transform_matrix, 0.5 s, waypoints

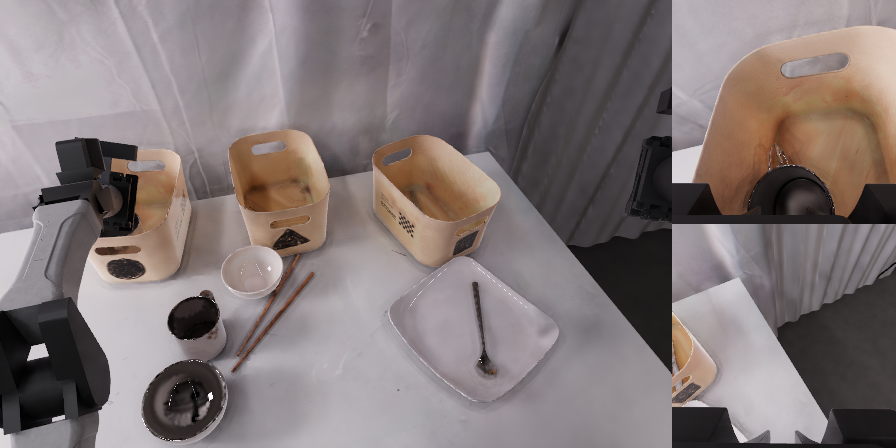R 298 -472 258, 63 -38 -67, -52 -85 -1, 21. L 663 309 99, 77 6 -63, -14 -95 -27, 39. Camera -24 63 703, 67 -19 -72, -27 -96 0
right matrix: 0.570 -0.522 0.634 0.298 -0.354 -0.853 -0.384 -0.472 0.741 -0.005 -0.671 0.258; gripper: 0.021
left matrix: 0.617 -0.144 0.774 0.663 -0.299 -0.952 0.061 0.309 0.728 -0.268 -0.631 0.099; gripper: 0.039

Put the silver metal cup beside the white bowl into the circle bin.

right matrix: 0.571 -0.522 0.634 0.298 -0.354 -0.853 -0.384 -0.472 0.741 -0.005 -0.672 0.258
left matrix: 0.602 -0.207 0.771 0.646 -0.316 -0.949 -0.008 0.306 0.733 -0.239 -0.637 0.136
